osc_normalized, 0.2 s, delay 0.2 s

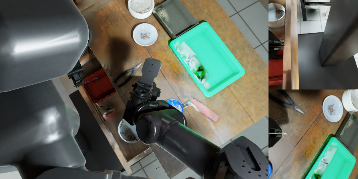R 297 -59 94, 47 31 -83, 60 -80 4, 2. L 80 107 25, -15 -37 -92, 9 92 -38, 5. Camera 126 -227 961, 13 21 -97, 85 -52 0

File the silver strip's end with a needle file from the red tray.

[0.008, -0.011, 0.005, -0.010, -0.075, 0.145, 1.00, 0.141, -0.107, 0.015, -0.091, -0.123, 0.005, 1.00]
